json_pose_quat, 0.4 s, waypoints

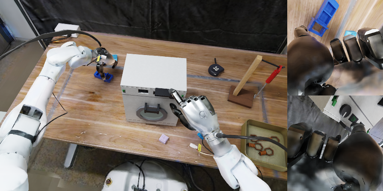R 408 -58 309, 63 66 -42, -44 -15 -89, 37, tips 2 -134 244, 3 -180 244, 13 -140 144, 30 -147 140, 45 -146 123. L 682 270 69, 6 19 -98, 95 -30 0, 72, tips -49 118 241, -50 202 242, -17 145 148, 0 152 138, 18 158 127. Camera 38 -11 887, 54 7 -84, 14 -99 0
{"right": {"position": [0.408, -0.058, 0.309], "rotation": [0.519, -0.743, 0.396, -0.146], "gripper": 0.037, "thumb": [0.002, -0.134, 0.244], "index": [0.003, -0.180, 0.244], "middle": [0.013, -0.140, 0.144], "ring": [0.030, -0.147, 0.140], "little": [0.045, -0.146, 0.123]}, "left": {"position": [0.682, 0.270, 0.069], "rotation": [0.059, -0.802, -0.589, -0.078], "gripper": 0.072, "thumb": [-0.049, 0.118, 0.241], "index": [-0.050, 0.202, 0.242], "middle": [-0.017, 0.145, 0.148], "ring": [0.000, 0.152, 0.138], "little": [0.018, 0.158, 0.127]}}

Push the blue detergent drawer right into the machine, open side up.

{"right": {"position": [0.369, -0.083, 0.295], "rotation": [0.531, -0.727, 0.436, -0.009], "gripper": 0.044, "thumb": [0.002, -0.133, 0.245], "index": [0.002, -0.182, 0.245]}, "left": {"position": [0.684, 0.277, 0.036], "rotation": [0.059, -0.803, -0.588, -0.079], "gripper": 0.071, "thumb": [-0.050, 0.118, 0.241]}}
